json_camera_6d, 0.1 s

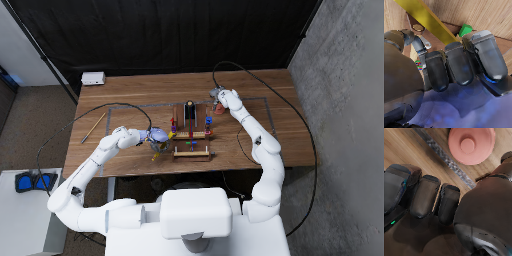R 146 -154 1497, 24 47 85, 8 86 -51, 91, tips -75 -115 235, -73 -222 234, -27 -148 136, -6 -149 133, 15 -156 127. L -145 123 1269, 4 69 73, 50 -64 58, 0, tips -45 169 221, -48 175 224, -23 156 128, -5 159 123, 14 165 116. Camera 1304, 0 -48 -87
{"right": {"position": [0.146, -0.154, 1.497], "rotation": [0.967, -0.193, -0.168, 0.084, 0.859, -0.505], "gripper": 0.091, "thumb": [-0.075, -0.115, 0.235], "index": [-0.073, -0.222, 0.234], "middle": [-0.027, -0.148, 0.136], "ring": [-0.006, -0.149, 0.133], "little": [0.015, -0.156, 0.127]}, "left": {"position": [-0.145, 0.123, 1.269], "rotation": [-0.863, -0.340, 0.374, 0.503, -0.644, 0.576], "gripper": 0.000, "thumb": [-0.045, 0.169, 0.221], "index": [-0.048, 0.175, 0.224], "middle": [-0.023, 0.156, 0.128], "ring": [-0.005, 0.159, 0.123], "little": [0.014, 0.165, 0.116]}}

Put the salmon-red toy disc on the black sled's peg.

{"right": {"position": [0.156, -0.152, 1.502], "rotation": [0.964, -0.203, -0.170, 0.094, 0.863, -0.497], "gripper": 0.093, "thumb": [-0.075, -0.115, 0.235], "index": [-0.073, -0.222, 0.234], "middle": [-0.027, -0.148, 0.137], "ring": [-0.006, -0.149, 0.133], "little": [0.015, -0.156, 0.127]}, "left": {"position": [-0.145, 0.123, 1.269], "rotation": [-0.863, -0.340, 0.374, 0.503, -0.645, 0.576], "gripper": 0.000, "thumb": [-0.045, 0.169, 0.221], "index": [-0.047, 0.174, 0.223], "middle": [-0.023, 0.156, 0.128], "ring": [-0.004, 0.159, 0.124], "little": [0.014, 0.165, 0.116]}}
